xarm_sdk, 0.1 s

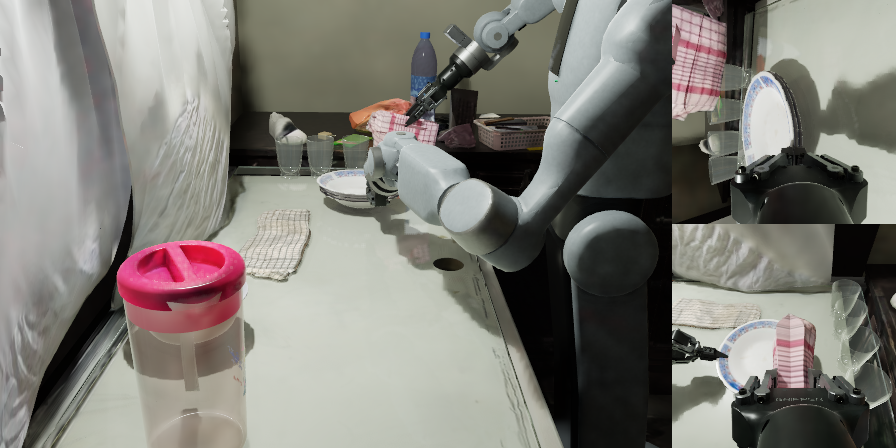R 328 -472 185, 69 16 -71, 17 -98 -5, 39. L 410 -295 51, 22 -82 -53, -15 51 -85, 3. Camera 359 1105 553, 8 -92 -38, -100 -9 0
right.set_servo_cartesian([327.7, -472.5, 184.9, -175.7, -44.8, 6.6])
right.set_gripper_position(324)
left.set_servo_cartesian([409.6, -295.2, 51.3, -122.2, -0.5, -164.8])
left.set_gripper_position(23)

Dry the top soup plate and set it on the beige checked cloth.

right.set_servo_cartesian([327.7, -472.5, 184.9, -175.6, -44.8, 6.5])
right.set_gripper_position(273)
left.set_servo_cartesian([434.4, -264.4, 93.6, -120.6, -0.3, -163.8])
left.set_gripper_position(0)
